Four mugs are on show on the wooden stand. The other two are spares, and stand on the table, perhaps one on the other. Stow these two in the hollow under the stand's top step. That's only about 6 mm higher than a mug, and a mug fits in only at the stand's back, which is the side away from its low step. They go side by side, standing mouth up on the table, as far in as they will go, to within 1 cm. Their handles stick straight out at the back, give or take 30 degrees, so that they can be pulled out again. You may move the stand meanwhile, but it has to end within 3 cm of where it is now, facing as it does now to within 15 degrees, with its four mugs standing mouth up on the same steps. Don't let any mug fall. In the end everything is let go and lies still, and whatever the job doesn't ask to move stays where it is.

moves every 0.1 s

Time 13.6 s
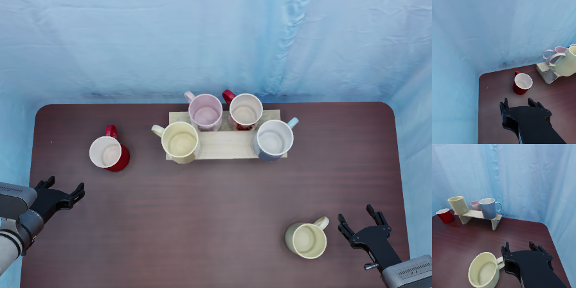C578 R578709253475558578596501529063e570651145 L413708270511582556598502478063e428670188

R498504500497494495469 L504501504498497499470
R496507500495488491469 L508502508496494498470
R495508501495484489481 L512503510495494498481
R495509500494484490500 L511503510495494498500e489497508
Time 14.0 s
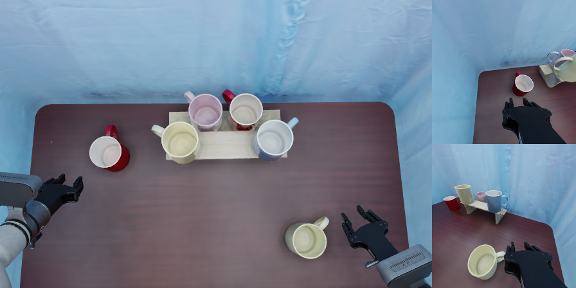C578 R577712253470566569589493545033e578650148 L416709273509585552599498487034e428669192

R495508500494483490500 L511503510495494498500e485496507
R496507500495483490500 L506502510495495500500
R496507500496483491500 L508502510495494500500
R496507499496483492500 L510502510496494499500
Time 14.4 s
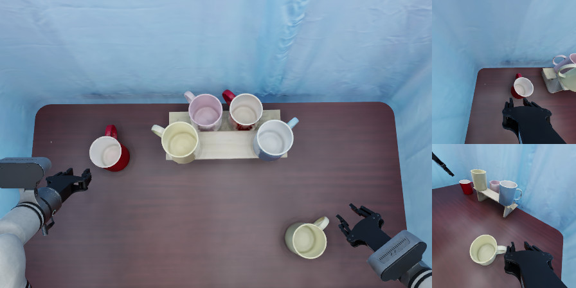C578 R575715253464575556574486565033e591649155 L420711277505588546600496497034e426668198

R497507499496482493500 L511503510496494499500e490495512
R498507500496482493500 L511503510495493499500e486493512
R498506500496482493500 L507502510496494500500
R498505500496482493500 L508502510496494500500
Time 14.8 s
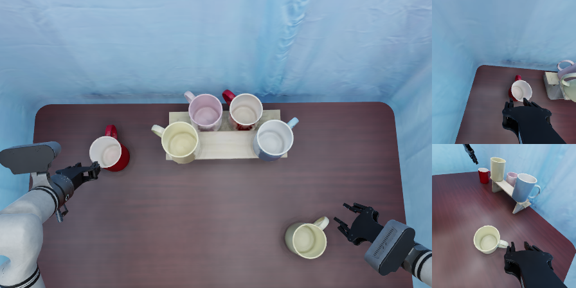C578 R574717252459581542553484583033e601648165 L424712281502591541599494509034e423666204

R498505500497482494500 L510503510495493499500
R498504500497482495500 L512502511496493499500e492491518
R499503499497482495500 L511502510496494500500e489490516
R499501499497481495500 L507501510496495501500
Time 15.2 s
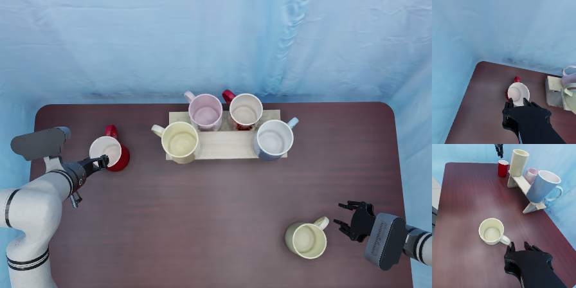C578 R573719252457586529531484594033e607646175 L428713284499594535598494519034e422663210

R499502499497482496500 L508501511496493500500
R499501500498482496500 L510502510496493500500
R499502499497482496500 L511502510496493500500e496488518
R499502500498483496500 L510502509497493500500e492486517
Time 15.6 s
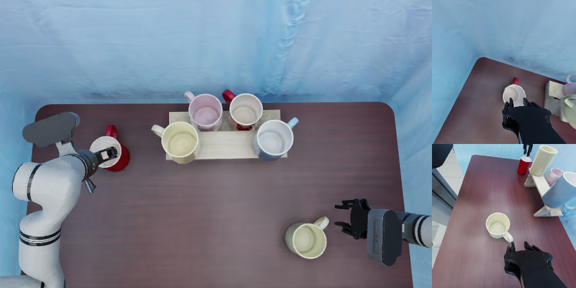C578 R573720251457589512501487599033e611643188 L432715288496596528595495532034e424659219

R499501501499490497500 L503499508499497501500
R499501500498491498500 L505500507498497500500
R500503499498488498500 L506501507498495500500
R499501500499488498500 L507500508498495500500e498489513
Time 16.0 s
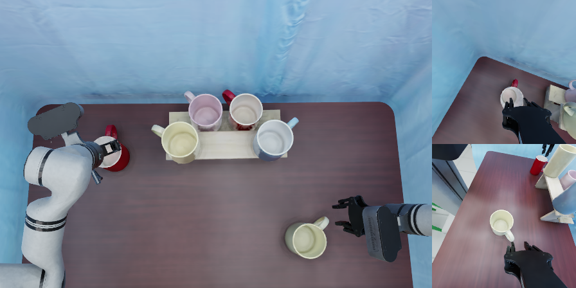C578 R572721251459591503484490598033e612642196 L434715291493597525592496538034e425655224

R499501499498490498500 L507501506498496500500e496488512
R499502500498490499500 L504500507499497501500
R499502500499491499500 L504501506499497500500
R499501500499492499500 L505500505499497500500
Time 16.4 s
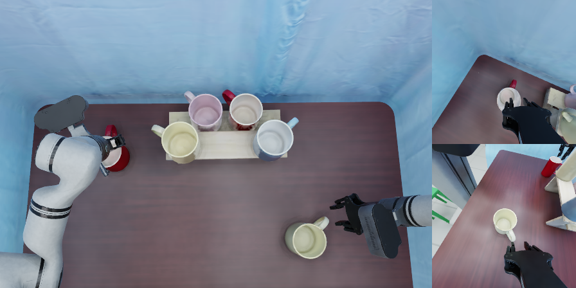C578 R572722251460592496470492595033e611641202 L436716293492597522590498543034e425652228

R500501500499494499500 L504500503
R500501500499495499500 L504500503499498500500e498492507
R500502499498495499500 L503501503498497500500e498491508
R500502500499495500500 L503499505
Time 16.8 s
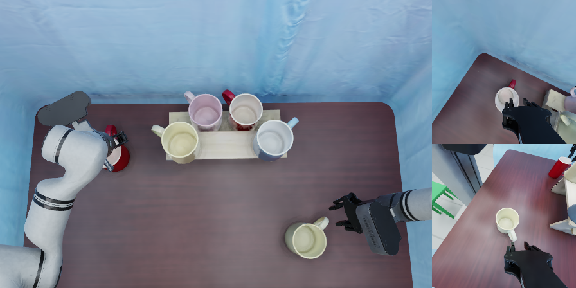C578 R572722251462592491463494593033e610641206 L437716294491598520589499546034e425649231

R499501500499494500500 L503500504500498500500
R498501499498495500500 L503501504499497500500
R498501500499495500500 L504501503
R499501499499495500500 L505500504500498500500
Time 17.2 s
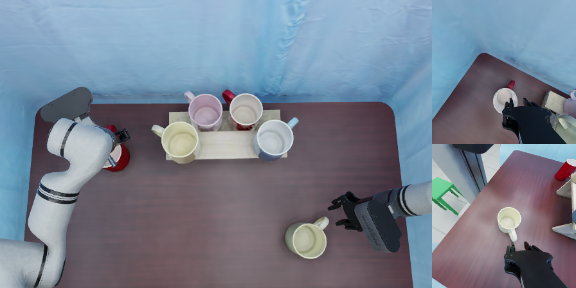C578 R572723251463592487456495590033e609641210 L438716295490598519587500549034e427648232

R498502499498491499500 L502500502
R497503499498487500500
R497503500498488500500
R498503500497489500500
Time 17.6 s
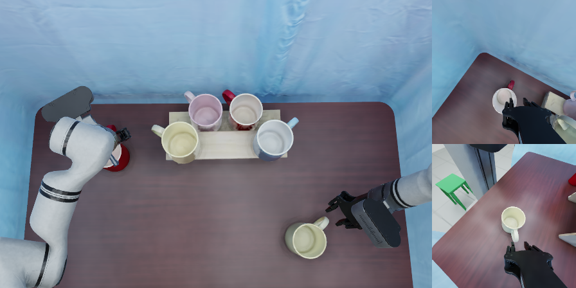C578 R571724250466592478442498581033e606640216 L438716296490598518587500549034e427648233

R498503500497487500500 Le496496502
R498502500497488500500 Le496496502
R498501500498494501500
hold
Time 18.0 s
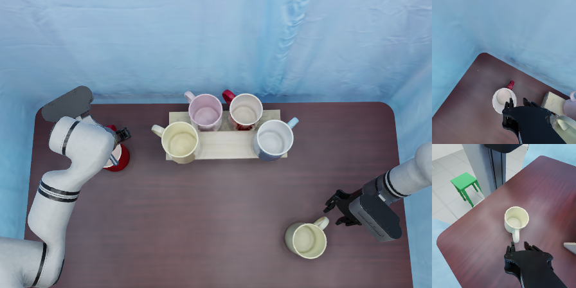C578 R571724250469591471432500573033e603640223 L438716296490598519587500550034e427647233

hold
hold
hold
hold
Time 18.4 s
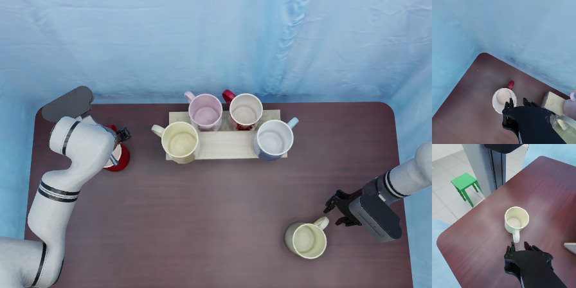C578 R571725250469590471432500573033e603640223 L438716296490598519587500549034e427647233

hold
hold
R498504498500501500500 L500504500
R497507497 L499507501
R498509496500501499500 L499509500499499500500
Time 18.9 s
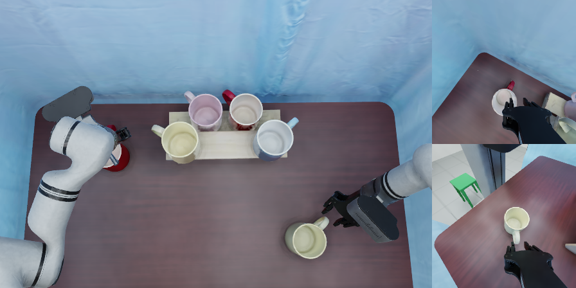C578 R570726250468590471432500574033e603640222 L438717296490598519587499550034e426647233

R498509497 L500508499
R498508497500501500500 L501507500500499501500
R499507497 L500506500
R500506497 L501506500
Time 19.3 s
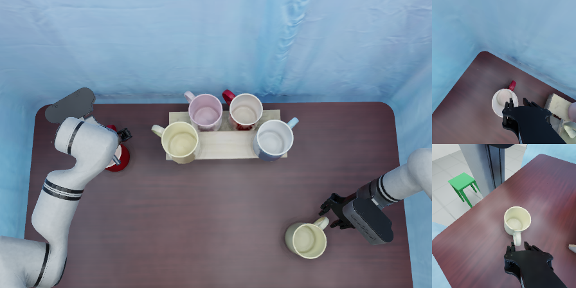C578 R569729249468590472433500575033e602642221 L438720296489598518586500551034e427648233

R500505498 L500504500
R500505499 L501504499
R500505498 L501505499
R500505498 L501506499
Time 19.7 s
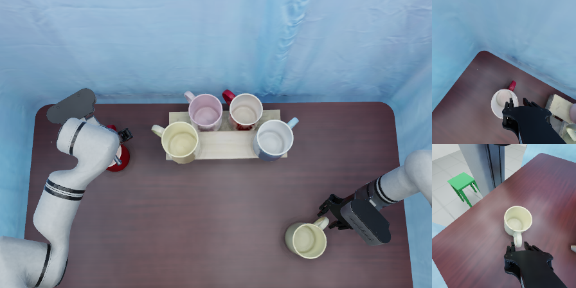C578 R568731248468590472433500575033e602643221 L438722297489598518586500551034e428648233

R500504498 L500505499
R499504499 L500504499
R500505498 L500504499
R500504499 L500504499
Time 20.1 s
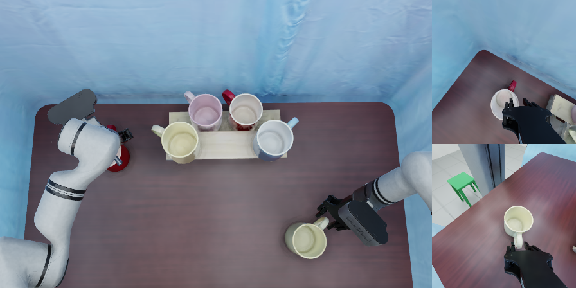C578 R567732248468590472433500575033e601644220 L438723297489598518586500551034e428648233

R501503499 L500504499
R500503499 L501505499e496499499
R500503499 L501505498e496499499
R501503499 L499504499
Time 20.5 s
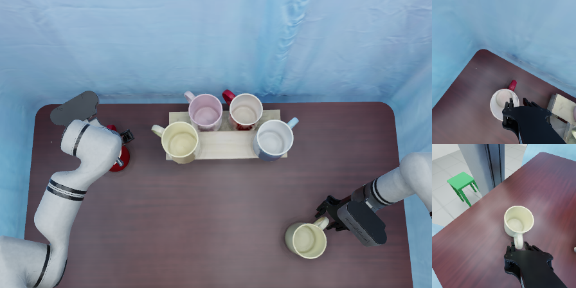C578 R567733247468590472433500575033e601644220 L438725296489598518586501551034e427648233

R501503499 L499504500
R501503498 L500504500
R500502499 L501503499
R501502499 L501502499
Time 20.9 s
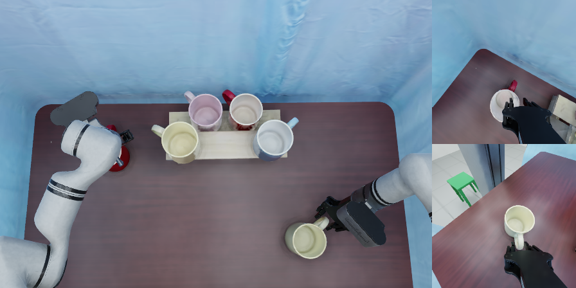C578 R567733247468590472433500575033e601644220 L438726297489598518586500551034e427648232

R501501500
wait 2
R501501500501501500467 L500501499500500500467
R501501500501501500467 L500501499500500500467
R501500500500500500481 L501500500500500500480
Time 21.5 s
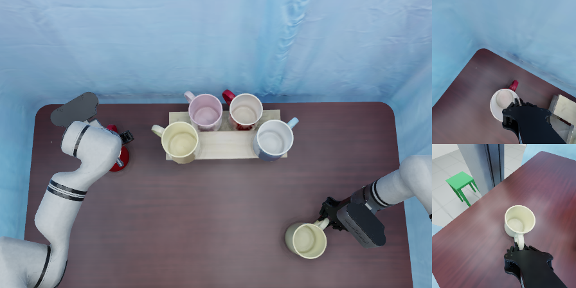C578 R567734247468590472434500575014e601645219 L437726296489598518586501551006e427648232

R500500501500500500487
R500500500500500500487
R500500500500500500487
R496500503500508500490 L500493500
R493500505500517500490 L500488500
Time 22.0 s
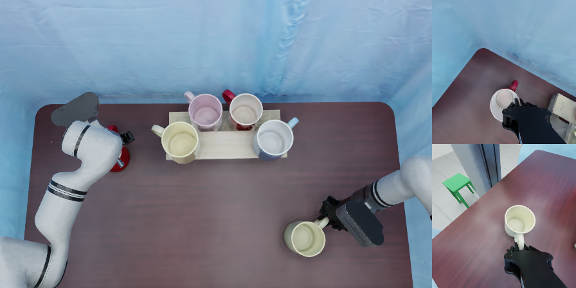C578 R567734248466591475441500581014e602645218 L438725296489598518586501551006e427648232

R491500506501519500490 L499485501
R490500505500518500490 L498484501
R489499505500518501490 L499489501
R488499505501518501490 L499495502
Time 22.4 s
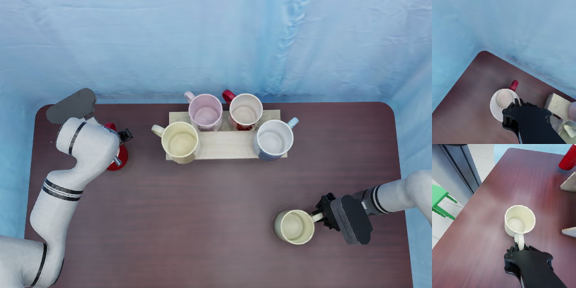C578 R563734250461591485466500594014e603647211 L438720296489598518586501551006e426647233

R487500503500518501490 L499498501
R486500503500518501490 L498498501
R485499503501518501490 L498498500
R484499503501518501490 L498499500
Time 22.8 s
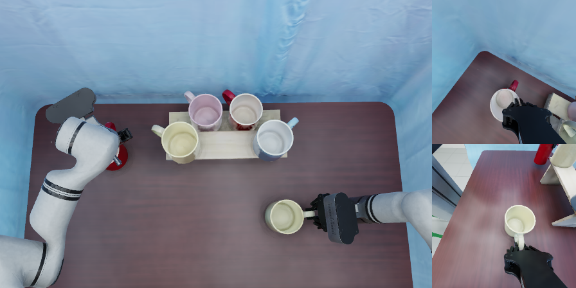C578 R558734252459591496490500599014e604650204 L438720296489598518586501551006e426647233

R484500503500517501490
R484500504501516501490
R490499503501509501490
R490499502500509501490
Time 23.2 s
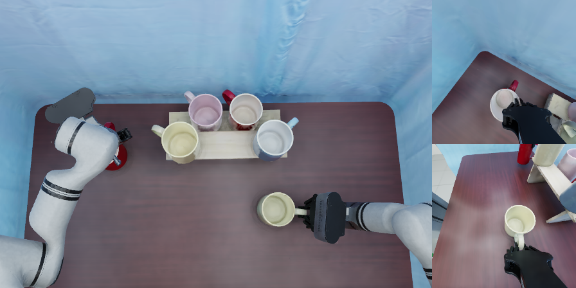C578 R553734253459591505514500599014e602654198 L438720296489598518586501551006e426647233

R487499503500514500490
R483499504501514501490
R483499503501513501490
R483499504501513501490
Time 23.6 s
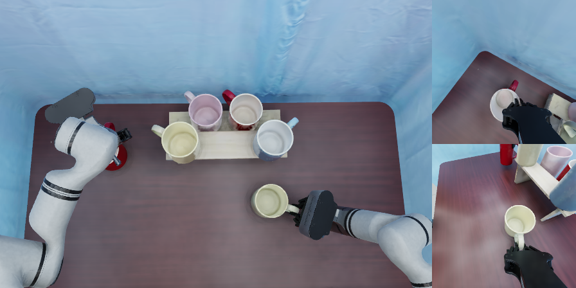C578 R548734254461591514535500594014e598657193 L438720296489598518586501551006e426647233

R482499503501513501490
R483499504501513501490
R483499504501512501490
R483499504500511501490
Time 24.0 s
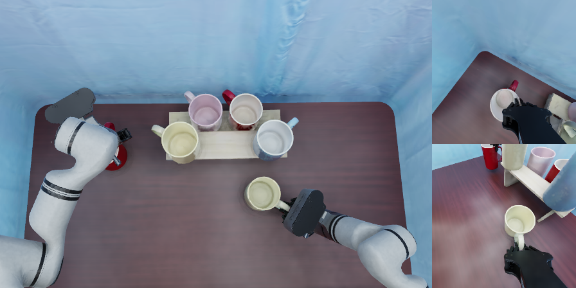C578 R542734256464591522553500585014e592662189 L438720296489598518586501551006e426647233

R483499503500511501490
R483499504501511500490
R483499504501511500490
R488499502500506501490
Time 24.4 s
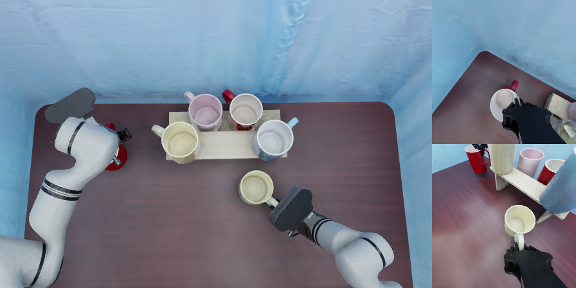C578 R537734257469591528565500576014e585666188 L438720296489598518586501551006e426647233

R489499502500506501490
R487499504500510501490e491504501
R484499505501511501490e491504503
R485498507501510500490
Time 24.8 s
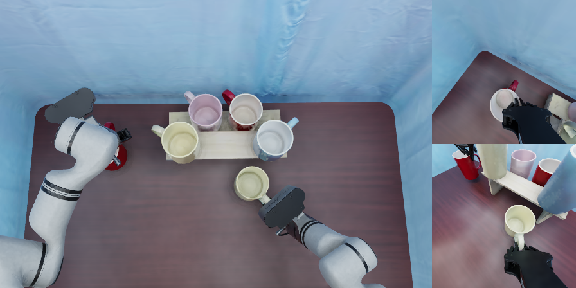C578 R532734259473591532576500565014e580667188 L438720296489598518586501551006e426647233

R485498508501511500490
R484498508501511500490
R485499509500512501490e491503512
R486499510500513501490e495501516
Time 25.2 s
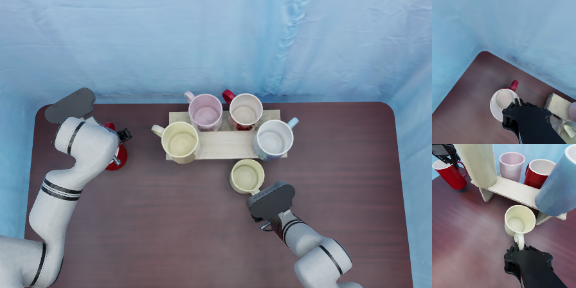C578 R527734262479591536587501549014e573670190 L438720296489598518586501551006e426647233

R489498513501511499490
R490498513501511500490
R491498508501506500490e497500512
R493499508501506500490e507497520
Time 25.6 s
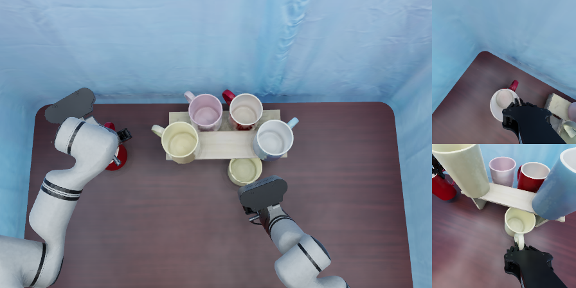C578 R524734265485591539594501535014e570670195 L438720296489598518586501551006e426647233

R495499510501507500490
R496498510501506499490
R495499509501506499490e504495524
R495499509501506500490
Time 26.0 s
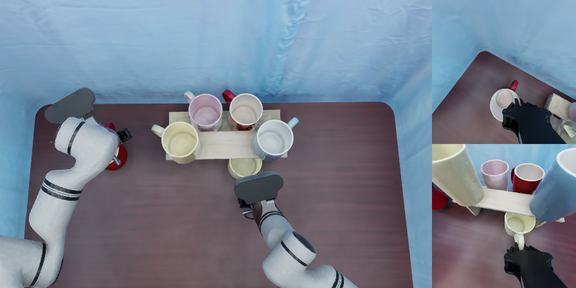C578 R522734268489591541597501525014e571669204 L438720296489598518586501551006e426647233

R495498509501505500490
R496498507500504500490e500495518
R496498507501503499490e500495518
R497499507501504499490
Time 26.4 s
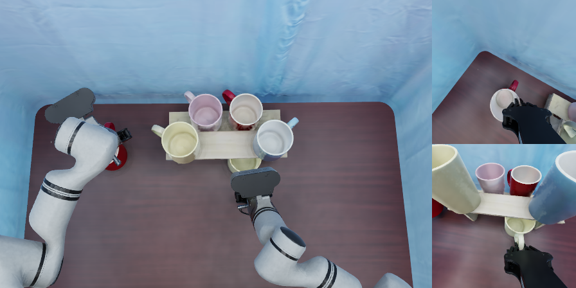C578 R521734271493591541599500517014e571667210 L438720296489598518586501551006e426647233

R496499507501503499490
R496498506501503500490e499495515
R496498505500503501490e503492518
R499499506500502499490
